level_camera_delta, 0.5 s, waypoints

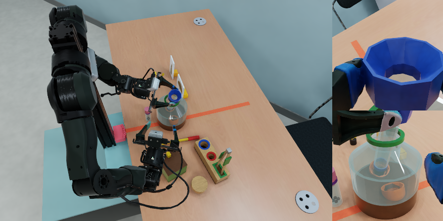R -15 719 431, 19 -1 98, 98 1 -19, 80. L 32 720 567, 97 17 -16, -21 33 -92, 50. Camera 922, 0 82 57, 100 0 0

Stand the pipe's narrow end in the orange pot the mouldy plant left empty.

R500500500500500500501 L500515506500499501458
